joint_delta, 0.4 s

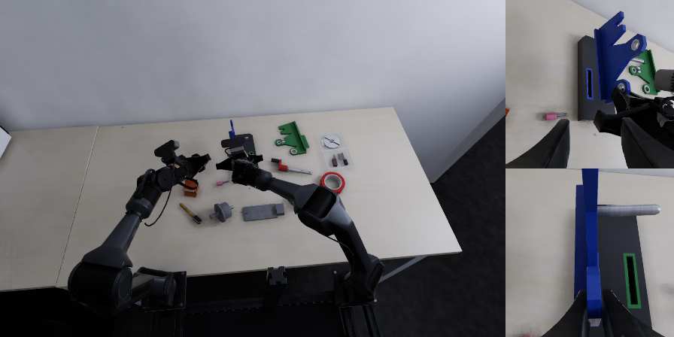R joints 52 129 -101 -47 43 69, 432 68 134, 71 9 -70, 17 -98 5, 8. L joints -11 72 -49 -28 27 -10, 340 189 245, 69 -33 -64, 10 -84 54, 39. Camera -173 20 1005, 54 0 -84, -2 -100 -1

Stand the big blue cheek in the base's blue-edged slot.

R493537511476472573492 L500500500500500500499
